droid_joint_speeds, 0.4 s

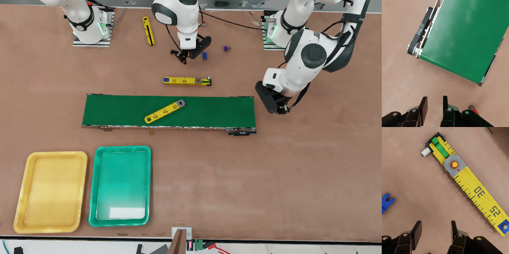R joints 81 20 -11 -125 2 145 21, 190 6 75, 3 1 -100, 75 -66 2, 47. L joints -38 2 20 -134 -1 136 47, 479 358 163, 0 0 -100, -91 -41 0, 27. Camera 865 19 1036, -32 1 -95, -1 100 1

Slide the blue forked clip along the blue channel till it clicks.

[0.22, 0.12, -0.06, 0.18, 0.10, -0.06, 0.81, 0.47, 0.00, 0.00, 0.00, 0.00, 0.00, 0.00, 0.00, 0.70]
